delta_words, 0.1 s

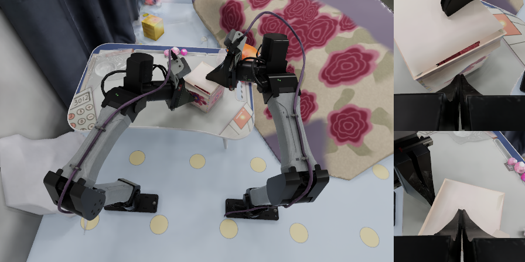R 49 519 485, -93 18 32, 32 0 95, 0. L -7 583 450, 88 33 34, 39 -9 -92, 0. Camera 638, 2 87 49, 100 -2 0

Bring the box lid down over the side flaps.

R left 9 near 6 tipaway 1 ccw 3 tipleft 1 L tipaway 0
